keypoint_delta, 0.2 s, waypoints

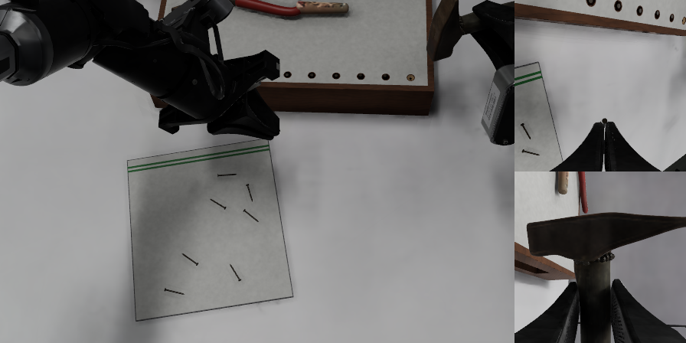R 181 587 452, -57 20 79, 3 -97 26, 21. L -44 610 360, 62 78 -3, 79 -62 1, 0. Camera 707, -8 89 45, 100 9 0

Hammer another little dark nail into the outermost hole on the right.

R500500500500480505499520495 L520503506493507507500501515
